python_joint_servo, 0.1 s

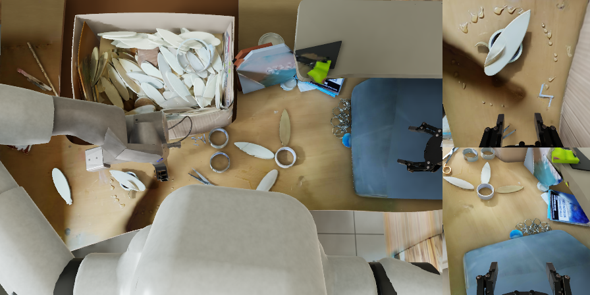R joints 51 112 -84 -101 44 -26 51, 284 -408 152, 36 61 -71, 93 -33 18, 69. L joints -105 37 131 -123 93 -56 -4, 254 146 55, 0 0 -100, 99 17 0, 43. Camera 52 6 1021, 25 0 -97, 1 -100 0
right.servo_j([0.897, 1.950, -1.473, -1.764, 0.774, -0.449, 0.888])
right.gripper.move(0.069)
left.servo_j([-1.835, 0.648, 2.289, -2.153, 1.624, -0.984, -0.062])
left.gripper.move(0.043)

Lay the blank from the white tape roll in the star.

right.gripper.move(0.070)
left.servo_j([-1.868, 0.639, 2.332, -2.187, 1.715, -0.997, -0.008])
left.gripper.move(0.044)
